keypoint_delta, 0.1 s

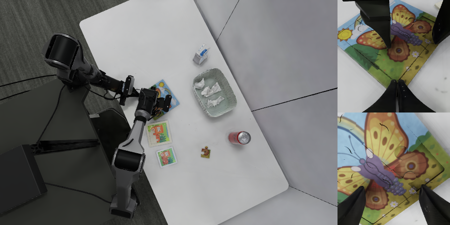R -75 1012 159, 0 100 2, -19 2 -98, 63. L -143 1016 203, 70 69 -20, -28 0 -96, 0. Camera 1032, 1 99 12, 100 -1 0

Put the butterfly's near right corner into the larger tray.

R500495500501500508499501492 L500500500496504501496504501
